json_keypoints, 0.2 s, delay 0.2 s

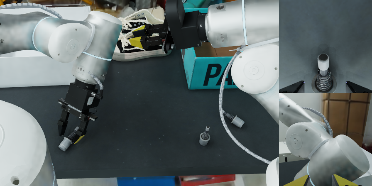R 671 47 321, 22 92 -34, 97 -23 0, 25. L 559 252 31, -54 32 -78, -51 -86 0, 49. Camera 57 43 813, 66 -1 -75, -1 -100 1
{"right": {"points": [645.3, -62.7, 361.3, 649.4, 52.4, 320.7, 693.4, 41.9, 320.5]}, "left": {"points": [623.9, 213.8, 124.6, 541.6, 222.6, 31.1, 576.8, 282.3, 31.4]}}

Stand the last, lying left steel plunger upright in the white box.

{"right": {"points": [645.4, -62.5, 361.0, 650.2, 52.4, 320.4, 692.9, 42.2, 320.3]}, "left": {"points": [623.3, 215.9, 113.1, 537.1, 226.4, 23.1, 572.9, 287.0, 23.4]}}
